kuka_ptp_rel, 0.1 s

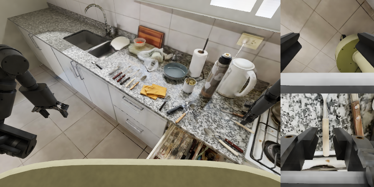R joints -15 33 10 -72 83 86 -34, 492 -556 58, 0 -1 -100, 75 -66 0, 24. L joints -126 -80 112 -110 -34 138 -40, 466 411 124, -2 -1 -100, 2 -100 1, 78. Torso joints 155. Base. Camera 117 -1 688, 66 1 -75, 1 -100 0

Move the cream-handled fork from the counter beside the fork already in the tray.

R: PTP_REL {A1 -0.44, A2 0.15, A3 0.02, A4 0.13, A5 0.00, A6 -0.42, A7 -0.06}
R: GRIP(30.3)
